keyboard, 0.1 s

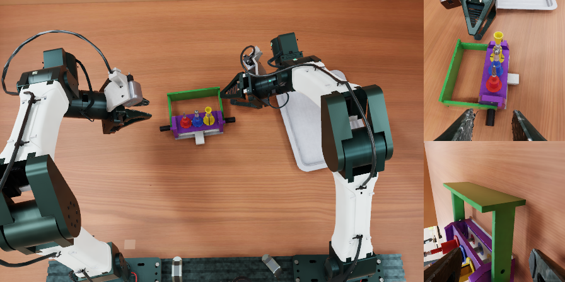R 32 848 413, -85 53 -2, 53 85 6, 49. L -161 728 325, 79 58 17, 21 1 -98, 27. Camera 892, -2 95 33, 100 2 0

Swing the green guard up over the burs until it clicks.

R> a1 f3 w1 L> x1
